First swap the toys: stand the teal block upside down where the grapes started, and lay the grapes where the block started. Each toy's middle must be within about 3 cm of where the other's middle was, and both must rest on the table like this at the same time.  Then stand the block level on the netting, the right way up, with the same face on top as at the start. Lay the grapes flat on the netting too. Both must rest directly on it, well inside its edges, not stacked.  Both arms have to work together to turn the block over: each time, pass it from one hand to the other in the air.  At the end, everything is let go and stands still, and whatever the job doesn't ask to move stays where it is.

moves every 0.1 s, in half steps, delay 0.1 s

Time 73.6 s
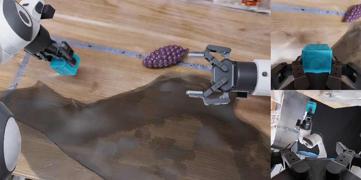C562 R530704368400499505495534406085e587630271 L450731393541591501588460474051e436613290

L436526525498498533490
L438524527498498533490
L444530524498498531490
L444534524498496529490
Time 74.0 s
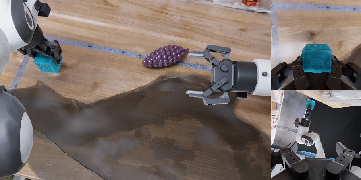C562 R530704368400499505495534406085e587630271 L436736398520598500595481475051e439617294

L453542520501498524490
L465544517500498518490
L478540511500498512490
L482536510500500510490
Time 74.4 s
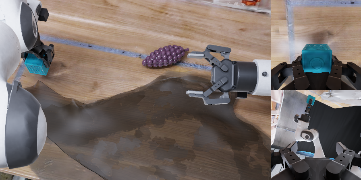C562 R530704368400499505495534406085e587630271 L428744401504600500597496477051e441622299

L491528506
L495526503
L495522505
L497520505
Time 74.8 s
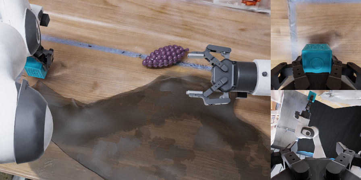C562 R530704368400499505495534406085e587630271 L425750402500600499597500477051e442626302

L501512504
L503510504
L502510502500500502490
L500514502
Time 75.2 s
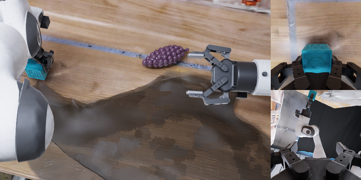C562 R530704368400499505495534406085e587630271 L425753402500600499597500477051e442628303

L500516502
L498514502
L498512502
L501506504
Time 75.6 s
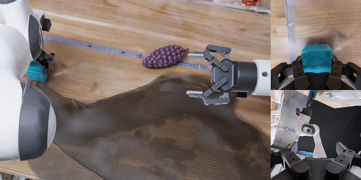C562 R530704368400499505495534406085e587630271 L425756402499600499597501477051e443629304

L503502504
hold
hold
L500502502502500498534
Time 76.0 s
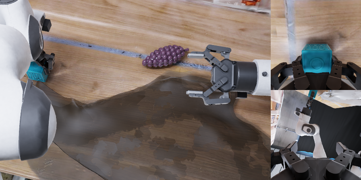C562 R530704368400499505495534406085e587630271 L425756402499600500597501477051e443629305

L500502502502500498534
L500502500500500500534
L500500498500500500526
L502486500500500500516
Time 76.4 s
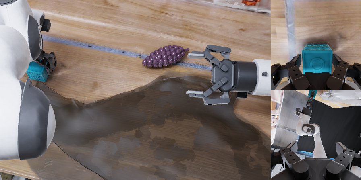C562 R530704368400499505495534406085e587630271 L425756402500600500597500478073e442629304

L500470498500500500507
L500454498
L497448496
L499456496
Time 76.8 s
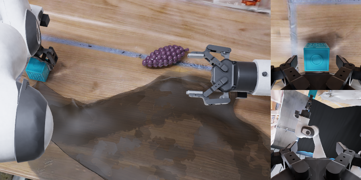C562 R530704368400499505495534406085e587630271 L425750403500600500597500477085e442626302

L499464496
L499482496
L497494496
L497502496
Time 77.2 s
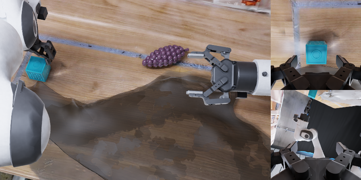C562 R530704368400499505495534406085e587630271 L425744403500600500597500477085e442623300

hold
hold
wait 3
L500516500
L502532500
